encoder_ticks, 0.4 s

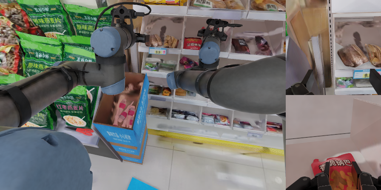R joints -68 -136 -91 24 57 12, 862 -235 31, 92 -22 -33, -24 -97 0, 35. L joints -89 -99 -116 0 85 3, 663 138 143, 82 -7 -57, -9 -100 0, 87. Camera 79 -2 609, 52 12 -84, 12 -99 -6
1275,499,1015,2324,2694,2188,35,1041,922,725,2050,3016,2078,87

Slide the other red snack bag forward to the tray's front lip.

1285,534,959,2307,2668,2218,35,1041,922,725,2050,3016,2078,87
